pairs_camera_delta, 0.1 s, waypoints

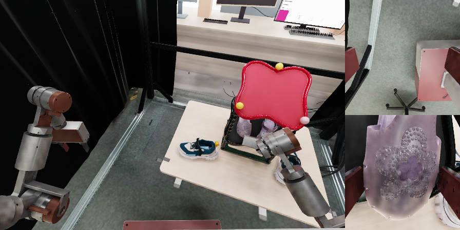R 441 141 805, 47 10 88, 84 24 -48, 69. L -428 150 734, -1 71 70, 100 2 0, 84. Base. Camera 830, 0 -69 -72

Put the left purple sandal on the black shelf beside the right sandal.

R: position x=+1 y=+0 z=+1 grip=-40 | L: position x=+0 y=+0 z=+0 rotation rx=+0.1 ry=+0.0 rz=+0.0 | base forward=+0 left=+0 turn_left=-0.1
